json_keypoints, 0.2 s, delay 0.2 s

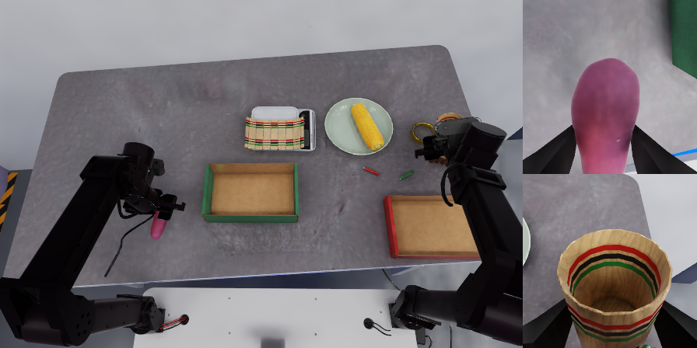R 407 -449 159, 78 -25 -57, -6 -94 34, 57. L 245 276 114, -2 -4 -100, -23 -97 5, 38. Camera 0 -14 878, 41 4 -91, -2 -100 -5
{"right": {"points": [313.0, -419.1, 228.1, 408.8, -413.2, 146.4, 404.5, -485.5, 172.4]}, "left": {"points": [246.6, 280.7, 234.0, 237.9, 247.2, 115.4, 251.2, 303.8, 112.8]}}

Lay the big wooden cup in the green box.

{"right": {"points": [299.4, -402.4, 235.2, 391.7, -398.0, 151.8, 394.5, -458.9, 178.1]}, "left": {"points": [260.8, 228.5, 236.4, 256.6, 200.8, 117.5, 265.0, 245.6, 115.6]}}
